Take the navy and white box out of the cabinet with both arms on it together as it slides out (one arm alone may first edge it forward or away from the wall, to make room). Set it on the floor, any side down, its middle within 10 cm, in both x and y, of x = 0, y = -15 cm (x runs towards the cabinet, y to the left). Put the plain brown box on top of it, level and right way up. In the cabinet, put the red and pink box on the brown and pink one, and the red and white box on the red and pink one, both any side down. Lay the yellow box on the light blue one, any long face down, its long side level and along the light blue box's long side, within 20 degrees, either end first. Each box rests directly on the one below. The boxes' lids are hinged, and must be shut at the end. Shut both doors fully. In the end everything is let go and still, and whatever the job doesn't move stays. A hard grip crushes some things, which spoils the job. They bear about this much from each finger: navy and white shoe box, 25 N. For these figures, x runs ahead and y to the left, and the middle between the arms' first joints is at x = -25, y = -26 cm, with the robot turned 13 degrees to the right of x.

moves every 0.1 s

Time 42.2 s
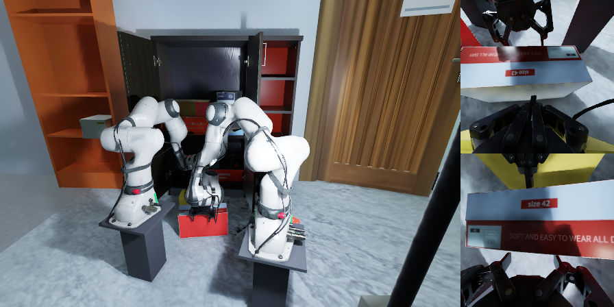C519 R457699515479596518597519513090e498539494 L451698550496579439400493499001e403544549

R499502500 L500499502
R499502500 L500499502
R505482498501499499460 L501482517502498501500
R512461495502498499460 L502464532502497502500
R521442500505494497460 L504446542504495504500
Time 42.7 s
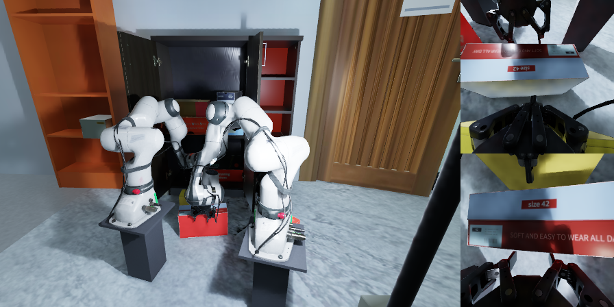C519 R457696515479596518597518514063e499536493 L450695556495581441400492497001e403542549

R528426506507491496460 L506433546505492506500
R536420517510487494460 L510427541508489508500
R531438516508489494469 L509445524505491506500
R534442521508488493485 L510448518506489507500
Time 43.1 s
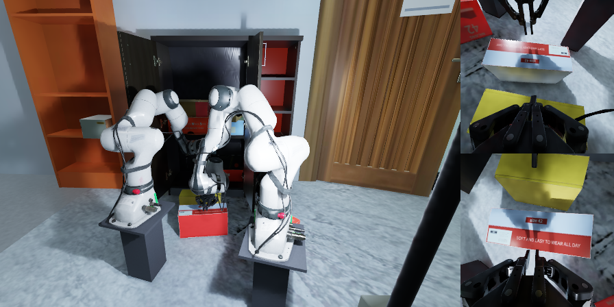C519 R464678519481595524596513524015e503520487 L452677571492585448402484488001e404530545

R534446526510486492500 L511450514507488507500
R537444534512483491500 L511447515509485509500
R538440539514482490500 L509439517510485509500
R537437541515482490500 L507433517511485508500
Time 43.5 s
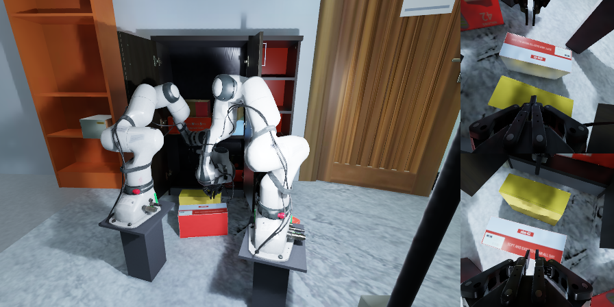C519 R475664530484593533592502538015e508508480 L456664579491590457406477473001e407521540

R535436541515483490500 L505429517511486506500
R533435540515483491500 L502428516511486505500
R532436540515484491500 L500426514510487502500
R531436541516485490500e518469467 L499426513510487500500
